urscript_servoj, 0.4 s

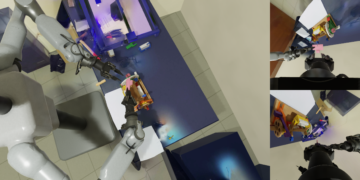R joints 13 29 -64 92 -82 20 33, 521 -32 293, 23 92 -32, -74 37 56, 3. L joints -36 -29 78 -126 76 -11 24, 504 30 351, 63 -60 -49, 59 78 -19, 38. Camera 461 -308 1344, 9 23 -97, 93 -36 0
servoj([0.2295, 0.5088, -1.1199, 1.6129, -1.4302, 0.3569, 0.5819]) # right
rq_move(247) # right
servoj([-0.6208, -0.5039, 1.3623, -2.1973, 1.3254, -0.1873, 0.4239]) # left
rq_move(146) # left

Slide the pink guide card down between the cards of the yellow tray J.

servoj([0.2832, 0.5754, -1.1406, 1.5016, -1.7024, 0.2452, 0.7715]) # right
rq_move(255) # right
rq_move(145) # left
